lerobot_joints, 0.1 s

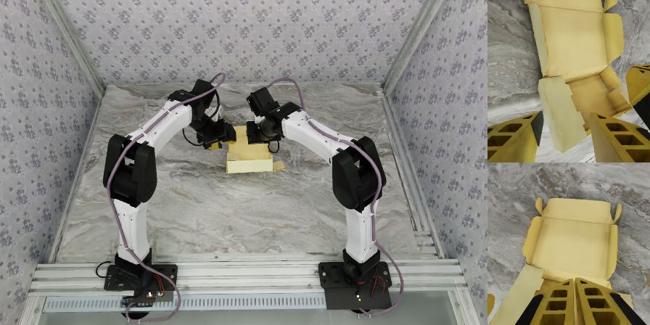R joints 34 115 95 -42 2 24, 414 -33 112, 40 23 -89, 19 -97 -17, 0. L joints -24 116 98 -56 26 -27, 387 66 115, 6 -49 -87, 0 -87 49, 42. Camera -186 15 942, 52 -1 -86, -1 -100 0
{"right_j1.pos": 33.9, "right_j2.pos": 115.0, "right_j3.pos": 94.7, "right_j4.pos": -42.0, "right_j5.pos": 1.6, "right_j6.pos": 24.4, "right_grip.pos": 0, "left_j1.pos": -24.2, "left_j2.pos": 116.1, "left_j3.pos": 97.9, "left_j4.pos": -55.9, "left_j5.pos": 25.7, "left_j6.pos": -26.8, "left_grip.pos": 46}

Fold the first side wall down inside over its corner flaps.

{"right_j1.pos": 33.9, "right_j2.pos": 115.0, "right_j3.pos": 94.7, "right_j4.pos": -42.0, "right_j5.pos": 1.6, "right_j6.pos": 24.4, "right_grip.pos": 0, "left_j1.pos": -25.1, "left_j2.pos": 114.3, "left_j3.pos": 89.9, "left_j4.pos": -52.8, "left_j5.pos": 27.0, "left_j6.pos": -27.1, "left_grip.pos": 47}
